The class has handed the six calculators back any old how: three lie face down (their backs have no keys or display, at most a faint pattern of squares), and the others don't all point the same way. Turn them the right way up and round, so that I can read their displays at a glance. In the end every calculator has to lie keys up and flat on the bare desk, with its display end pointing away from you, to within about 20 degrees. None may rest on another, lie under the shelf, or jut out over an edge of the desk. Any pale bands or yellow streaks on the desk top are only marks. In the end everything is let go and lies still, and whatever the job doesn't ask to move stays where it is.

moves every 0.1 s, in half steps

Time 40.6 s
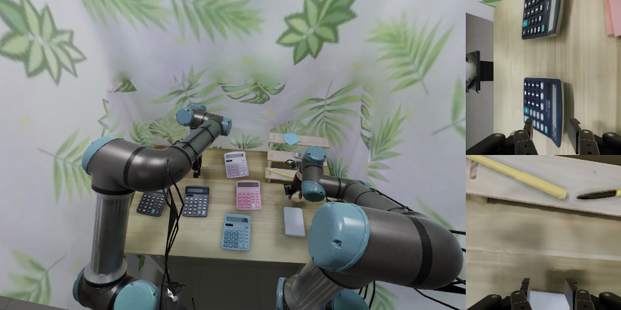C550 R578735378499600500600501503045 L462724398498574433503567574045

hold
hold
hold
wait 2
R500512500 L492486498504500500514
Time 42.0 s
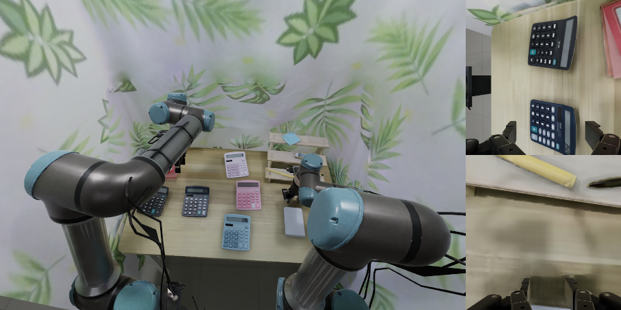C550 R578746377499600500600501503045 L444704394498589454504546589084

R496514462 L366396462550500498507
R493508444 L388414469546500500500
R493502430 L409428474540500500500
R492500416 L437452483528500501500
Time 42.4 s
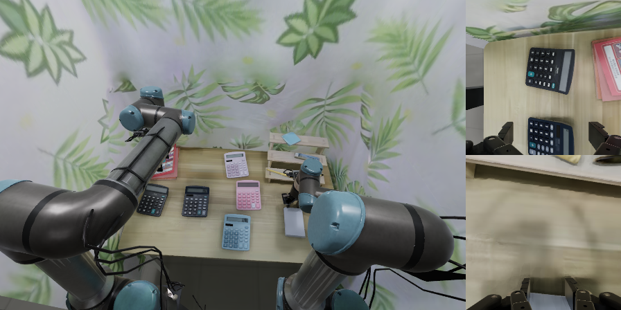C550 R577747372499600500600501503045 L429693390499596472504528596088

R492500406 L461470490518500499500
R491502398 L480484495510500500500
R491504392 L490492498
R491504390 L496496498
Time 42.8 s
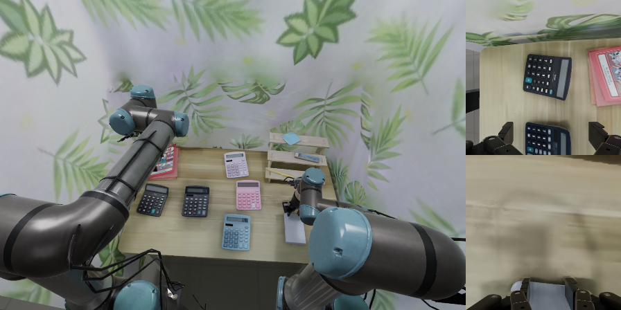C550 R577747361499600500600501503045 L426690389499597478504522597088

R500500500 L500500500
R500500500 L500500500
R501498518
R501488514
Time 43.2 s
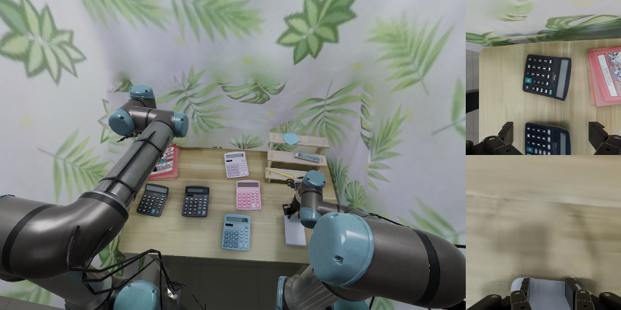C550 R577746359499600500600501503045 L426690389499598478504522598088

R501488520
R501488520
R501492518
R501496512
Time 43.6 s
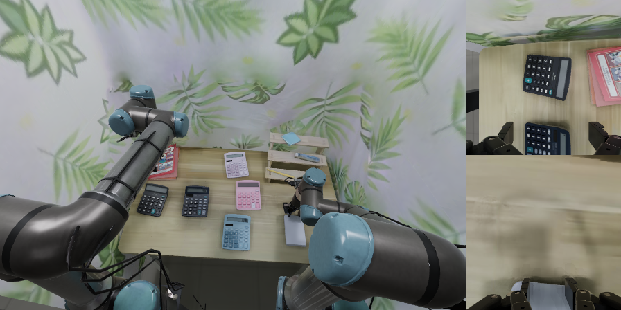C550 R577745360499600500600501503045 L426690389499598478504522598088

R500498506
R500500504
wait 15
R500512496
R498514490
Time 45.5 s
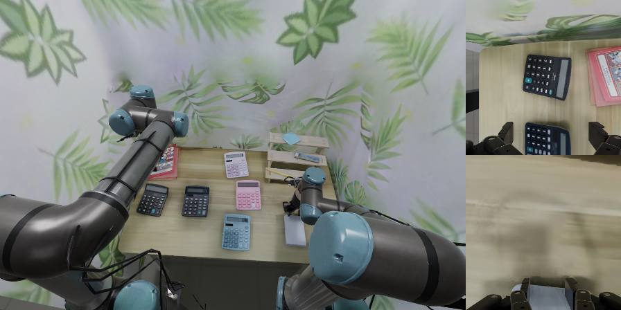C550 R577745361499600500600501503045 L426690389499598478504522597088

R497514480502498500500
R497514472
R496510464500496500500
R496506458500494500500
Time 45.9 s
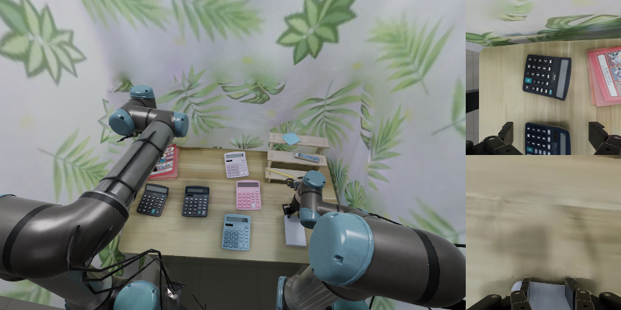C550 R576747359500600501600500504045 L426690389499598478504522597088

R496506460
R496506454
R496504450498494500500
R496504448498494500500
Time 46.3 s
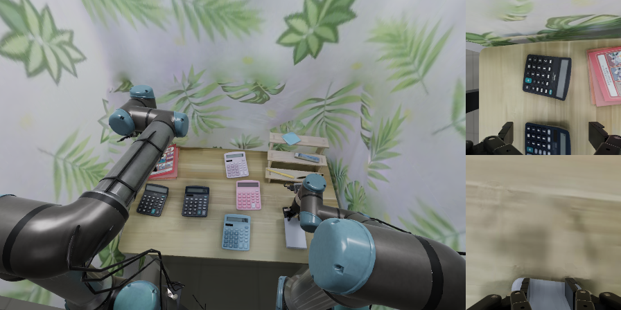C550 R576747356500600501600500506045 L426690389499598478504522597088

R496504446498494500500
R495504438498492500500
R495504436498492500500
R495504440498492500500
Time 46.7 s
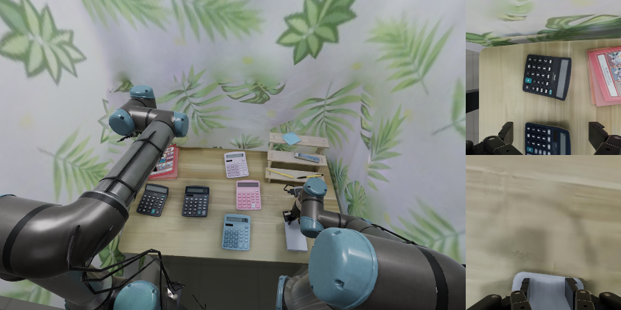C550 R576746351500600501600500508045 L426690389499598478504522597088

R494504448498494500500
R496504452
R496504446498494500500
R496504450
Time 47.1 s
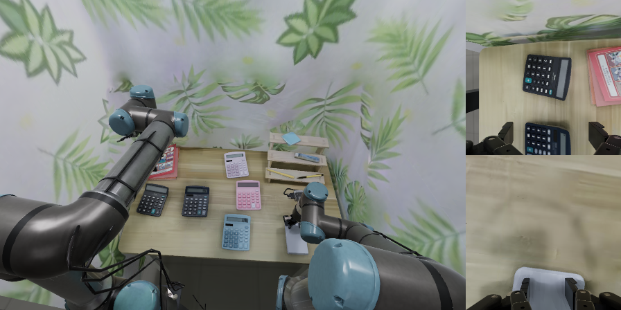C550 R575746346500600501600500510045 L426690389499598478504522597088

R496504456
R496502462498496500500
R496502460
R496502462
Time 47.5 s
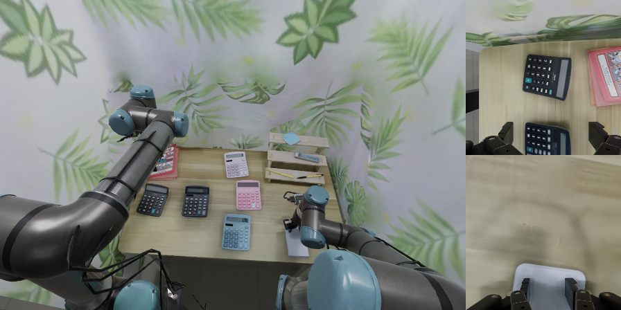C550 R575746343500600501599500511045 L426690389499598478504522597088

R497502468498496500500
R497502472
R497502476
R499502480
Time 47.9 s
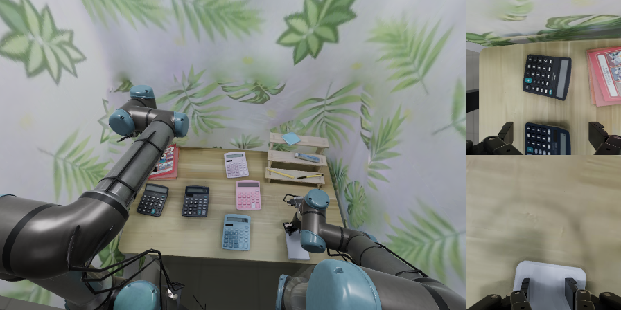C550 R574746339500600501599500512045 L426690389499598478504522597088

R499502484
R499502484
R499502486500498500500
R499502486
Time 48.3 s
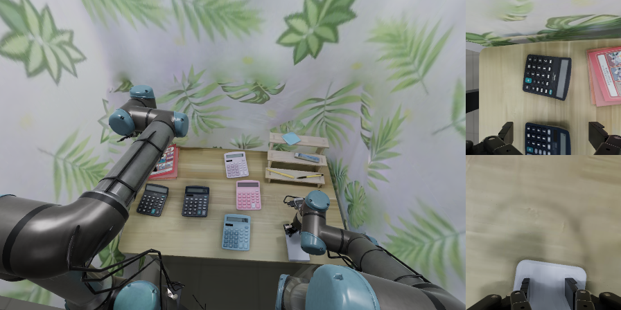C550 R574746338500600501599500513045 L426690389499598478504522597088

R499502486
R499502488
R499502488
R499500488
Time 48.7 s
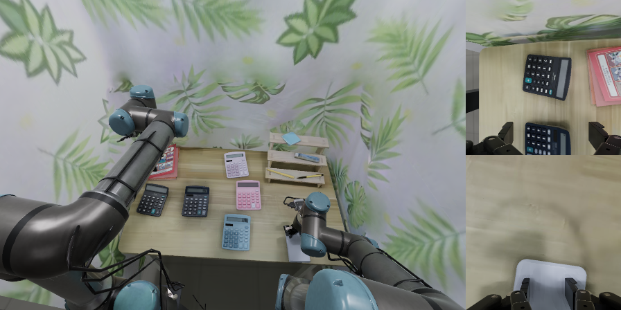C550 R574746337500600501599500513045 L426690389499598478504522597088

R497500488
R497500488
R498500490498498500500
R500502490
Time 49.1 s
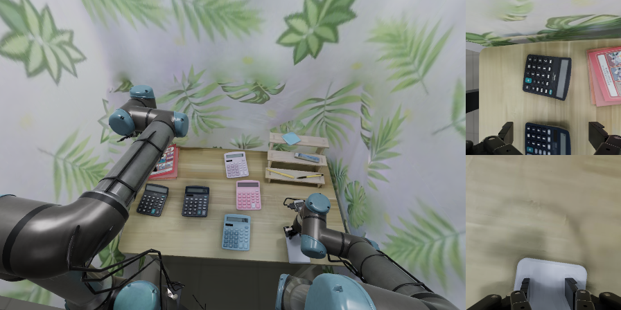C550 R574746336500600501599500513045 L426690389499598478504522597088

R500502492
R500504490
R500504490
R500504492
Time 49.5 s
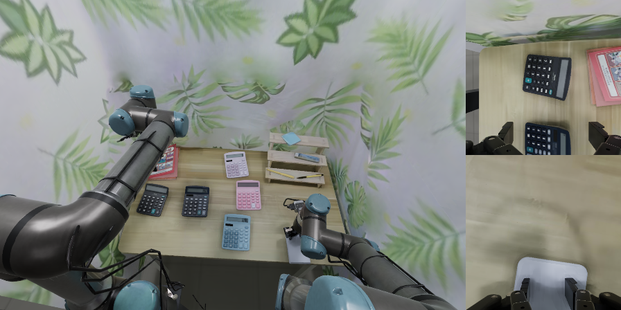C550 R574746335500600501599500514045 L426690389499598478504522597088

R500504492
R500504494
R500502494
R500500500
hold
R500498500
R500496502
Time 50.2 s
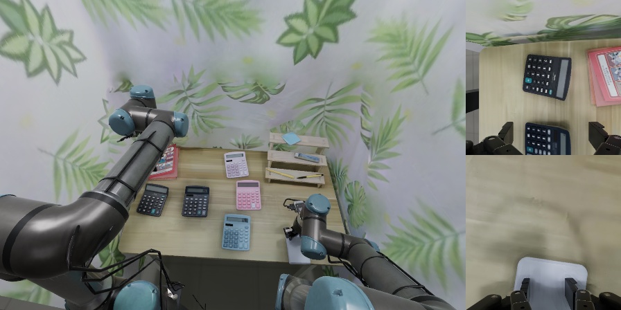C550 R574746335500600500599500514045 L426690389499598478504522597088

R500494502
R500494502
R500496504
R500496502
